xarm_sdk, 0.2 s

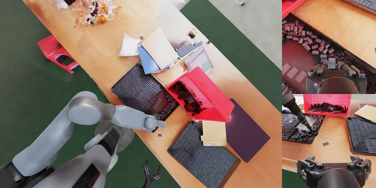R 299 -329 105, 78 22 -59, 26 -96 -1, 103. L 549 -123 29, 25 -32 -91, -78 -63 0, 29. Camera 516 109 829, 7 6 -100, 76 -65 1
right.set_servo_cartesian([299.3, -329.0, 105.4, -179.0, -53.6, 14.4])
right.set_gripper_position(850)
left.set_servo_cartesian([549.3, -123.0, 28.6, 179.7, -24.0, -50.9])
left.set_gripper_position(237)

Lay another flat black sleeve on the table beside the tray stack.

left.set_servo_cartesian([551.2, -120.5, 27.5, 180.2, -23.9, -50.6])
left.set_gripper_position(186)
